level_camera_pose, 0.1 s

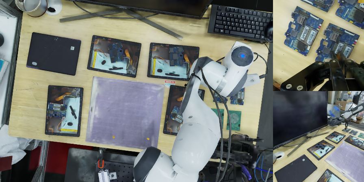R 424 1055 88, 23 97 -6, -93 21 -30, 9. Camera 1103, 0 100 -1, 100 0 0
R606764272523597494407521470009

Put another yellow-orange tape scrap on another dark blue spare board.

R608769272523597492406520473002
